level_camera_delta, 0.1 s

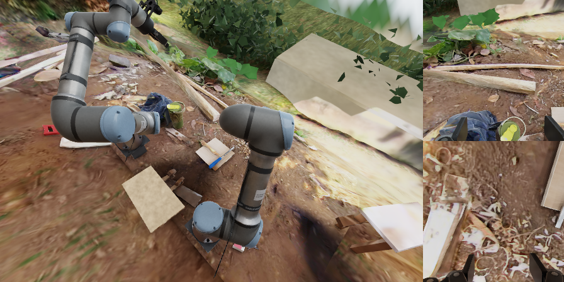R 252 1175 670, -8 100 -5, -87 -4 49, 66. L -242 653 954, 35 87 33, 70 -1 -71, 87. Camera 1264, 0 86 51, 100 0 0

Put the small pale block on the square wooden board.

R581501453496545499501
